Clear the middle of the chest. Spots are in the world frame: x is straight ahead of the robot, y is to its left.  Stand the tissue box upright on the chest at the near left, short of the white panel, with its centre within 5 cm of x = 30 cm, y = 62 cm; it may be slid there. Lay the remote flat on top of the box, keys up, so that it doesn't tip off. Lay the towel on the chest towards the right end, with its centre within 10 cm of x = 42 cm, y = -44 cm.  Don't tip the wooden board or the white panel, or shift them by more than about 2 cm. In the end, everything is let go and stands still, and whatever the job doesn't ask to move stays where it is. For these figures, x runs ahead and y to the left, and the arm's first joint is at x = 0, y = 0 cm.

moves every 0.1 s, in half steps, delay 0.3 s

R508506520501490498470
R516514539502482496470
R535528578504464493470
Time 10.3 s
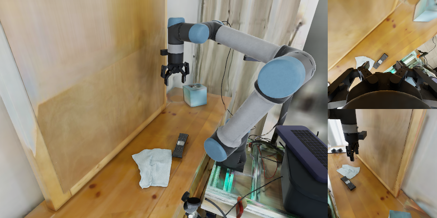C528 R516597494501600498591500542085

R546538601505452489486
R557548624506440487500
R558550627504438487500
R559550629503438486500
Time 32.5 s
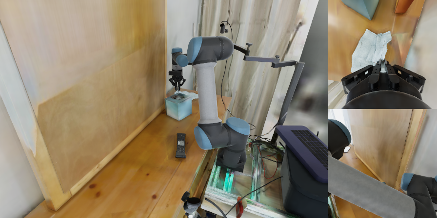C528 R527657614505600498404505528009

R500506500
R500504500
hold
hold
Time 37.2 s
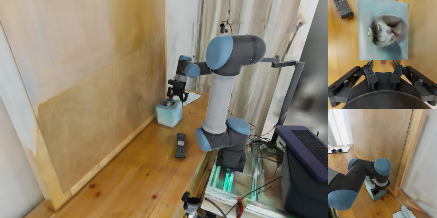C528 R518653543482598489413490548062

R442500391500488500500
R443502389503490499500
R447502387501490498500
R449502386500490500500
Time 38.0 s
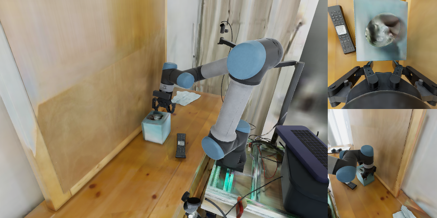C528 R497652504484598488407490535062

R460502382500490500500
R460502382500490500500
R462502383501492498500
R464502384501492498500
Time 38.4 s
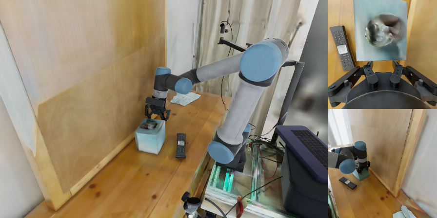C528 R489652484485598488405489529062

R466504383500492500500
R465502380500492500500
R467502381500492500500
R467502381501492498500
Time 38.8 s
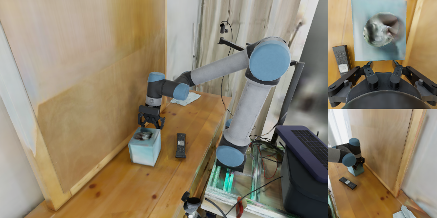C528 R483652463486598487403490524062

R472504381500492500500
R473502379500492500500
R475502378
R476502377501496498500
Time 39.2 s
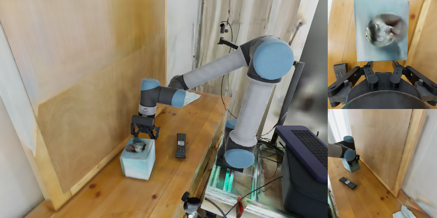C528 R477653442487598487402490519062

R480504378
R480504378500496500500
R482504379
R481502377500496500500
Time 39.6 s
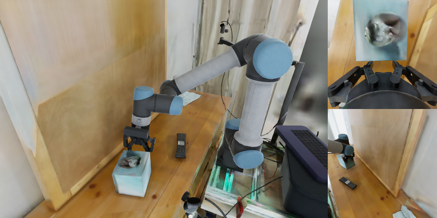C528 R473652420488598487402490516062

R482502378
R482504378501496498500
R484506378
R484506378
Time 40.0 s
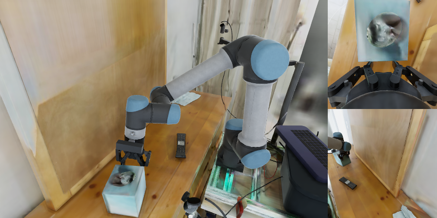C528 R469652399488598486401490514062

R488504398500498500500
R492506420
R496506458
R498506481
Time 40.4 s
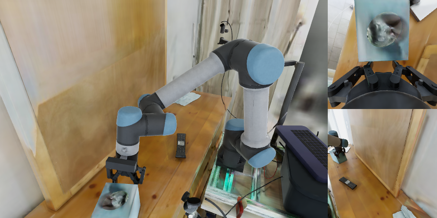C528 R466652378488598486401490512062

R501506498
R501506498
R501504498
hold
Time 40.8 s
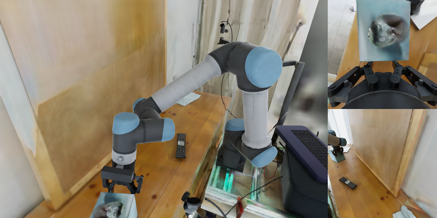C528 R465652370488598486401490511062

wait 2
R504502520503500499500
R506502543
R520500586504500497523
R534498613504500497523
R557496629504500496523
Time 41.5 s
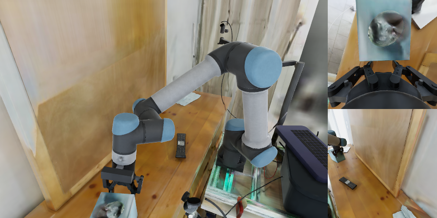C528 R466653372489599487401490511062

R569498628504500496511
R581498625504500496500
R585500622505500498500
R588500619505500498500
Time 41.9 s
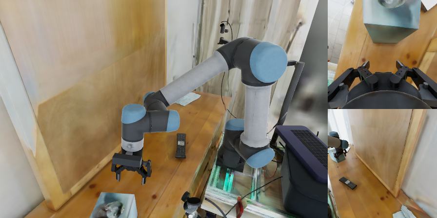C528 R473654391491599490401493511085

R588500619506500496500
R587500621504500496500
R587500621504500496500
R588502619504500496500
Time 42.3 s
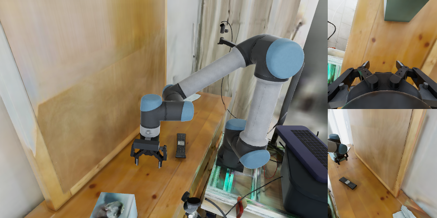C528 R488654413494600493401494511085

R590502620506500496500
R590502620506500496500
R588502619
R577512605504500496500
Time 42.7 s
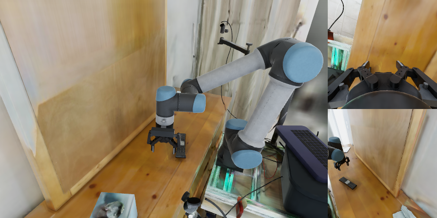C528 R503655434497600496401497510085

R568522592
R546540561
R531552537
R512558512
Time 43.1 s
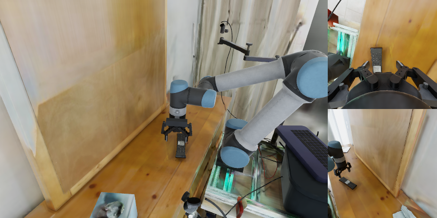C528 R518656454499600499401499510085

R505554507
R501534503
R502516501
hold
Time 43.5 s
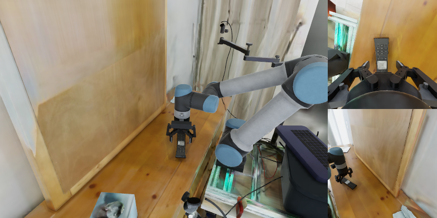C528 R523665461500600499401500510085

hold
R507500512503498499492
R511500523503496499492
R510508521500498500460
R505518509500500500460
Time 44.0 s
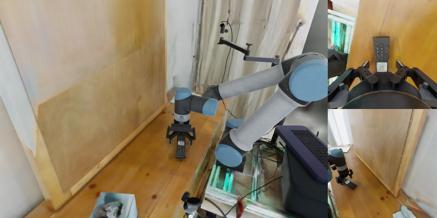C528 R523668461500600499401500510085

R503514499500500500460
R500506500500500500460
R501498498500500500460
R500498500499500502460
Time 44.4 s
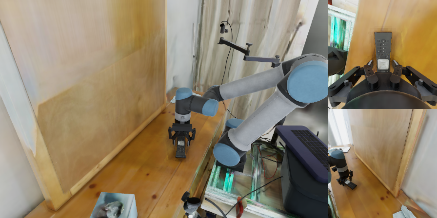C528 R524669464500600500400500509055

R500498500499500502460
hold
hold
hold
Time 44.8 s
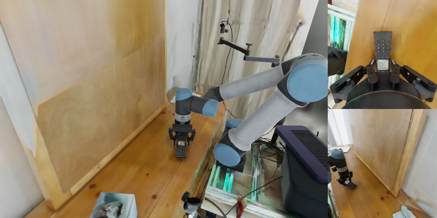C528 R525669464500600500400500509049

R495482491
R490462484
R477430460
R468410444
R454404417
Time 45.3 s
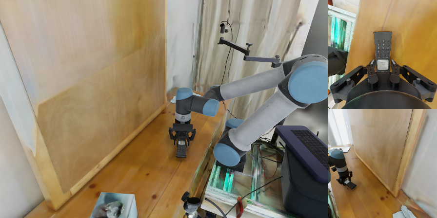C528 R524668463500600500400500509049

R447410405
R440426390
R440434388
R437442384
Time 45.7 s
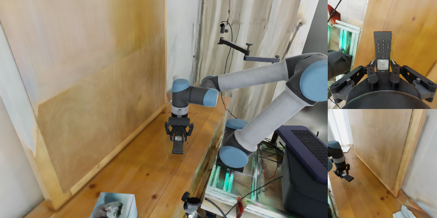C528 R518653452500600500400500509049

R437442384
R435444383
R437444384
R436450381
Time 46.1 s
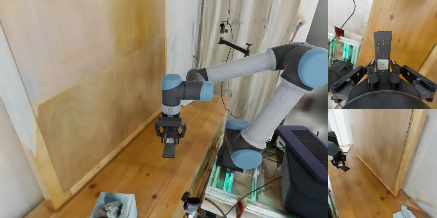C528 R508641432500600500400500509049

R435456379
R433466378500502500490
R431472377
R432484375
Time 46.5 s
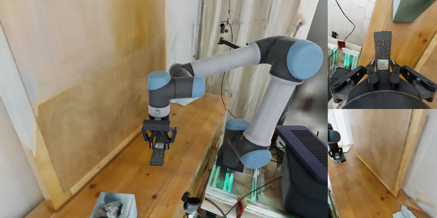C528 R496631410500600500400500509049

R431490372
R431498372
R431500372
R433504373
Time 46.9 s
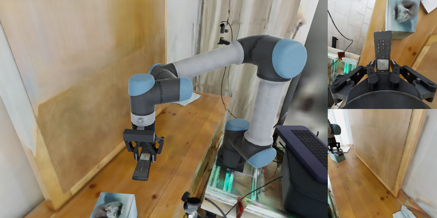C528 R484627388500600500401500510049

R433506373
R443512394
R452518412
R467524439
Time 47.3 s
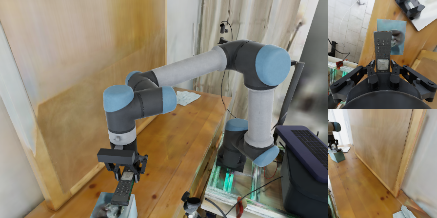C528 R472627366500600500401500510049

R475526452
R487520476
R493510488
hold
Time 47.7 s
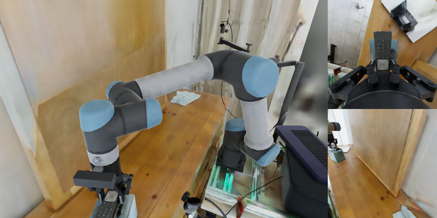C528 R464630351500600500401500510049

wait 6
R500510500
R502520501
R504526502
R504526502
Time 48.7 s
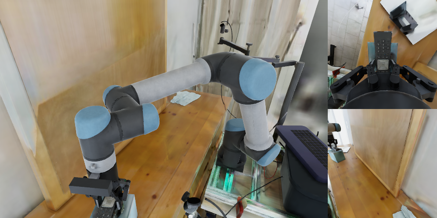C528 R463632349500600500401500510049

R502516501
R502508501
hold
hold
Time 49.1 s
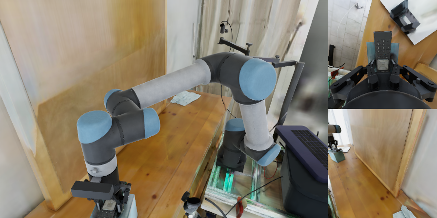C528 R463635349499600500401499510049

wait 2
R502502501501502498536
R500500500501502498536
R500500500500500500536
R500498500500500500530
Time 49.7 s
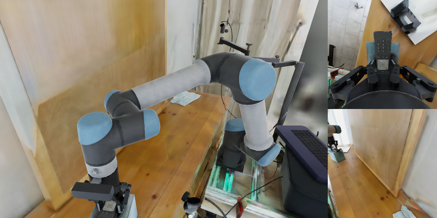C528 R463636349500600500401500510049

R500482500500500500517
R500462500500500500505
R499430502
R501404507
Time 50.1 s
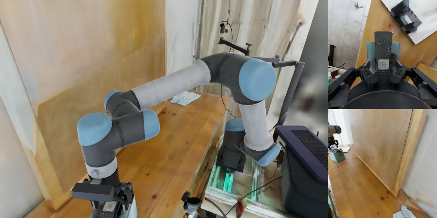C528 R463636349500600500401500511082

R501386516
R502388528
R500410527
R500430522
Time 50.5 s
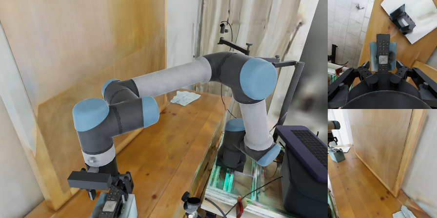C528 R463624349501600500401501510085

R499462511
R499480506
R498492504
R498492504
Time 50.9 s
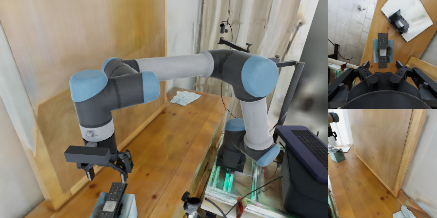C528 R464610353501600500401501510085

R498492504
R501492503
R501494503
hold
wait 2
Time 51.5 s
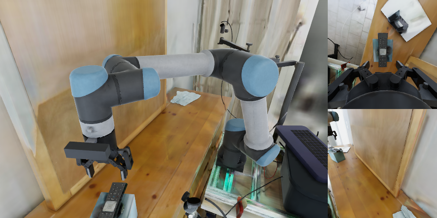C528 R464609354500600500401500510085

hold
hold
hold
hold
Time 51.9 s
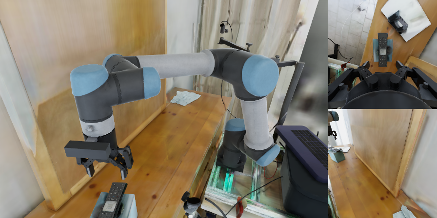C528 R464608354500600500401500510085

hold
hold
hold
hold
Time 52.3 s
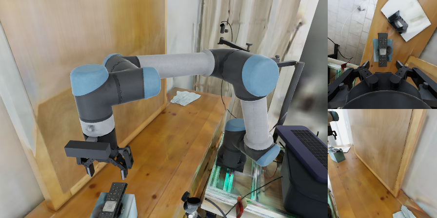C528 R464608354500600500401500510085

hold
hold
hold
hold
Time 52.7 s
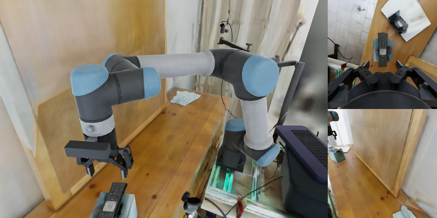C528 R464608354500600500401500510085

done
